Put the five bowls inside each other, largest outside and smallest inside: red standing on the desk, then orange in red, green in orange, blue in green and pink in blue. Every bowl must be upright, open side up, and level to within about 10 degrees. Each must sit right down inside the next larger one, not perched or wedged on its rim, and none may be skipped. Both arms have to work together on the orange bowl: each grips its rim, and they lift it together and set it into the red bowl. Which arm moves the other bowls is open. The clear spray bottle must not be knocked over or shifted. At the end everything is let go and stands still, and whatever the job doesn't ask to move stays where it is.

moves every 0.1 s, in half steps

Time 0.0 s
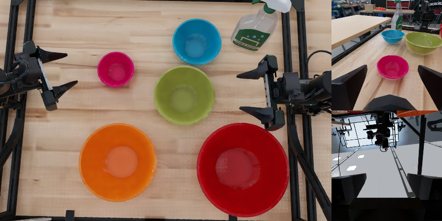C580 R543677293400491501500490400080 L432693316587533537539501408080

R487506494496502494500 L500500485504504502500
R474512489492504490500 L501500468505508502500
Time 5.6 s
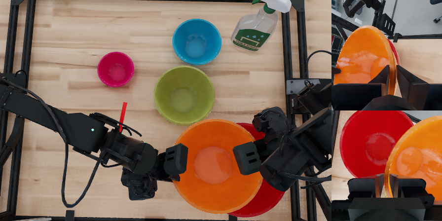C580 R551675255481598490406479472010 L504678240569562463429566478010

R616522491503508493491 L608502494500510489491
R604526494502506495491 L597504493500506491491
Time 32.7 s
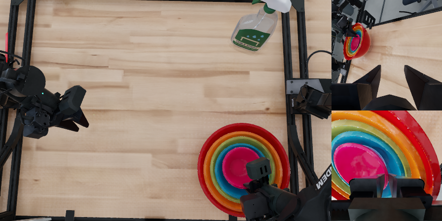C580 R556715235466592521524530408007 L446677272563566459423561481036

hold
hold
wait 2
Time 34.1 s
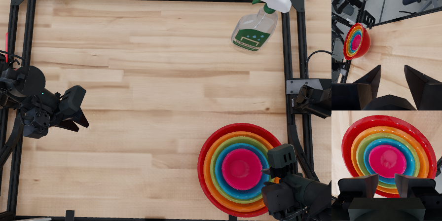C580 R563693243466592521525530408032 L446677272563566459423561481036

R507488519500502500505
R503496508
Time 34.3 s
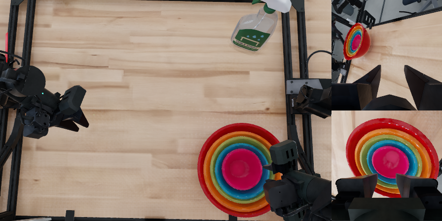C580 R564692244466592521524531408035 L446677272563566459423561481036

hold
hold
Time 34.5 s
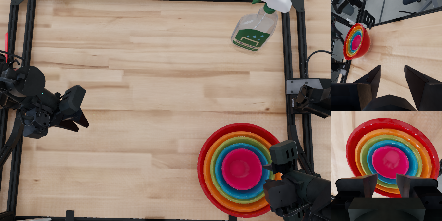C580 R564692244466592521524531408035 L446677272563566459423561481036

hold
hold
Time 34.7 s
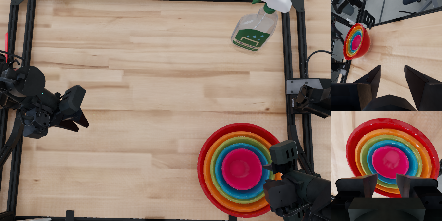C580 R564692244466592521524531408035 L446677272563566459423561481036

hold
hold
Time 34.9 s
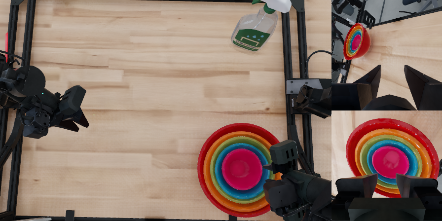C580 R564692244466592521524531408035 L446677272563566459423561481036

hold
hold
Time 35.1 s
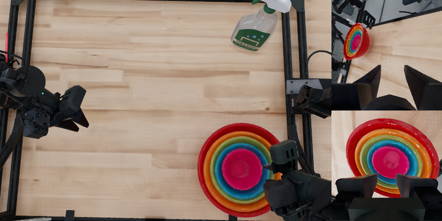C580 R564692244466592521524531408035 L446677272563566459423561481036

hold
hold
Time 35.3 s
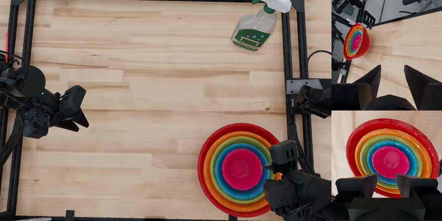C580 R564692244466592521524531408035 L446677272563566459423561481036

hold
hold
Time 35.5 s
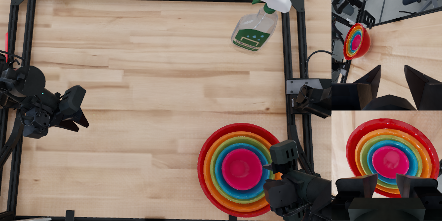C580 R564692244466592521524531408035 L446677272563566459423561481036

done
